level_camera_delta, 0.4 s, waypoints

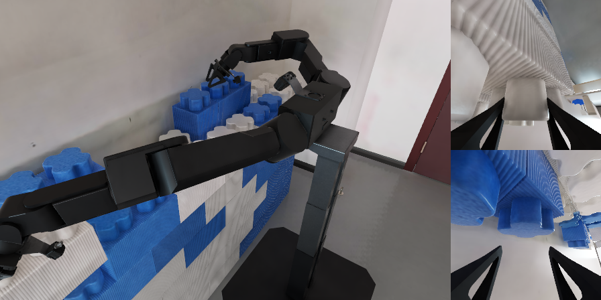R -71 486 1243, -68 72 -12, 17 0 -98, 70. L -487 566 381, -52 85 -6, 17 4 -99, 55. Camera 1640, 0 56 83, 100 0 0

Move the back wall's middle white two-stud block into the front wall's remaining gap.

R500500500500500500501 L507510508498500502485
